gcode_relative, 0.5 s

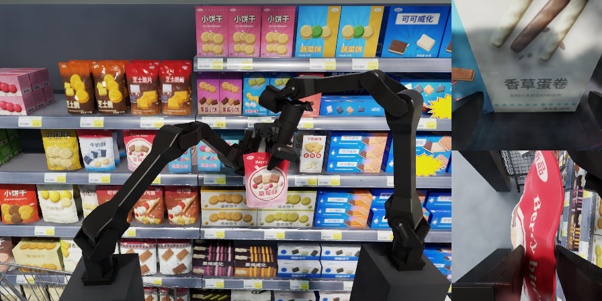R 251 -72 142, -2 33 -94, 100 -2 -2, 20. L 499 -63 33, 85 -29 -43, -33 -94 -2, 85. Camera -554 105 538, 92 -5 -39, -6 -100 0

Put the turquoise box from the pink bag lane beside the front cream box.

T1 G91 G1 X0.0 Y0.0 Z0.0 A0.0 B0.0 C0.0 S12.5
T2 G91 G1 X4.1 Y-1.8 Z0.3 A0.0 B0.0 C0.0 S86.0
